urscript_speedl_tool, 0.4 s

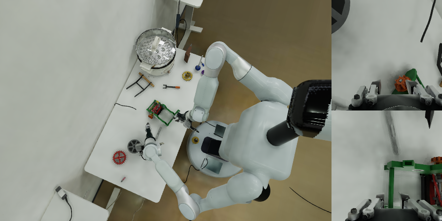R 61 1258 231, -47 88 4, -72 -40 57, 27. L -128 1256 182, -15 75 65, -13 -67 74, 46. Camera 1336, 0 97 23, 100 0 0

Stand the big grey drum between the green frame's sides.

speedl(in_tool([-0.002, 0.001, 0.000, 0.00, -0.01, 0.00]), a=5) # right
rq_move(179) # right
speedl(in_tool([0.033, -0.020, -0.053, 0.27, -0.06, 0.65]), a=5) # left
rq_move(129) # left
